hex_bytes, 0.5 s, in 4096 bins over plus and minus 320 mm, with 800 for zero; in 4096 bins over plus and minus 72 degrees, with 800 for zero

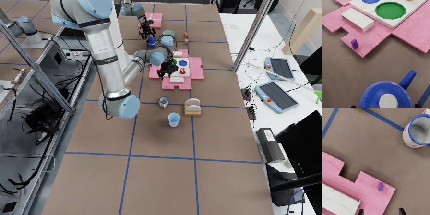R 37 900 888, 0 100 0, -90 0 -44, 58. L -91 949 1419, 38 82 -43, -74 0 -67, 88. Camera 1004, 0 83 56, 100 0 0

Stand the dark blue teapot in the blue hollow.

97992E7E88007FF82655A7FF8017FE80080080075F
